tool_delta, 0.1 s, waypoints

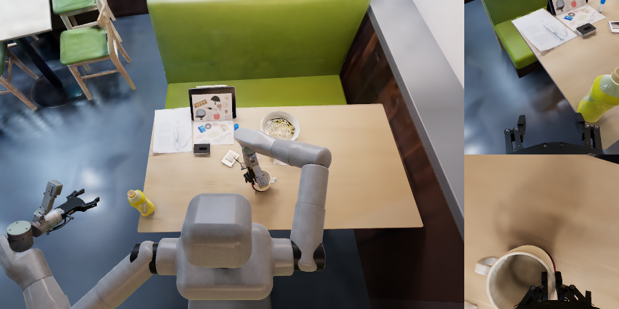R 101 1171 461, 18 94 -31, -93 6 -36, 10. L -574 998 332, 36 59 72, 90 -1 -45, 70. Camera 1238, 0 89 46, 100 0 0

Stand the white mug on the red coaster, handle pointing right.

R500500500500500500520
